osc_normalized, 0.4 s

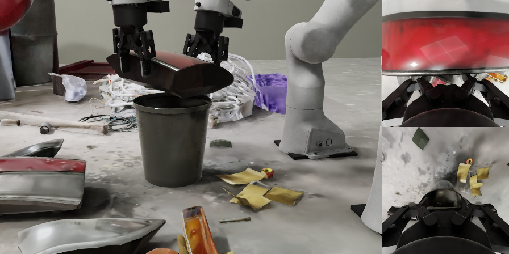R 343 -140 272, 17 11 -98, -52 85 1, 85. L 521 -38 294, -6 -4 -100, -47 88 0, 85. Camera 569 1007 447, -16 -95 -27, -99 17 0

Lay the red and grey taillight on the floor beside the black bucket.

[0.114, -0.295, 0.007, 0.009, -0.009, 0.217, -1.00, 0.035, -0.175, 0.005, 0.007, 0.002, 0.220, -1.00]
